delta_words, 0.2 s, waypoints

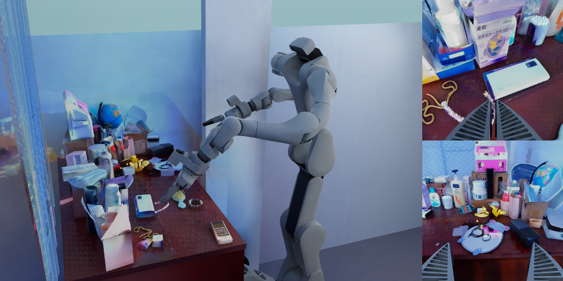R -14 686 2070, -88 37 -30, -32 1 95, 118. L -184 777 1462, -63 77 8, 12 0 99, 6. Camera 853, 0 34 94, 100 0 0

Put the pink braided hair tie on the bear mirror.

L left 1 up 15 away 7 tipaway 0 close 3
